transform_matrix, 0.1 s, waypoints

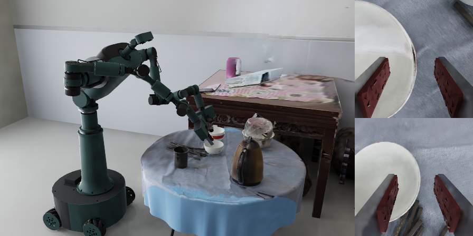R 587 23 104, 51 26 -82, 26 -96 -15, 31. L 521 212 86, 34 -1 -94, -47 -87 -16, 38. Camera 1004 -1677 880, -32 88 -34, 94 34 0
right matrix: 0.821 0.256 0.511 0.587 0.133 -0.955 0.265 0.023 0.555 -0.150 -0.818 0.104; gripper: 0.031
left matrix: 0.812 -0.474 0.340 0.521 -0.500 -0.866 -0.012 0.212 0.300 -0.160 -0.940 0.086; gripper: 0.038

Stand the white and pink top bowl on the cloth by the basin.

right matrix: 0.824 0.256 0.506 0.585 0.134 -0.955 0.265 0.025 0.551 -0.151 -0.821 0.103
left matrix: 0.811 -0.474 0.343 0.521 -0.500 -0.866 -0.013 0.213 0.303 -0.161 -0.939 0.080
